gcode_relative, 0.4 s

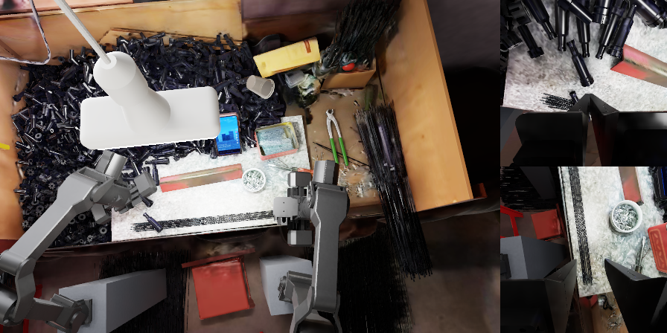R 219 -315 130, 10 31 -94, 99 -13 6, 34. L 293 112 75, -4 -23 -97, 40 -90 20, 0. Camera 133 -200 1006, 24 -3 -97, -11 -99 0

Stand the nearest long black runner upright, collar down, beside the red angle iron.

T1 G91 G1 X0.0 Y0.0 Z0.0 A0.0 B0.0 C0.0 S35.6
T2 G91 G1 X-30.1 Y-8.6 Z4.1 A0.3 B7.8 C9.5 S28.5
